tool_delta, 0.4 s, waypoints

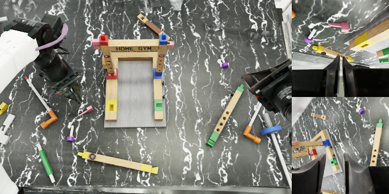R 266 560 248, -6 56 83, 71 61 -35, 31. L -187 705 254, 19 97 -18, 77 -4 64, 0. Camera 803, 2 94 34, 100 -2 0

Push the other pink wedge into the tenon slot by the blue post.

R500500500500500500499 L509515518502503513500
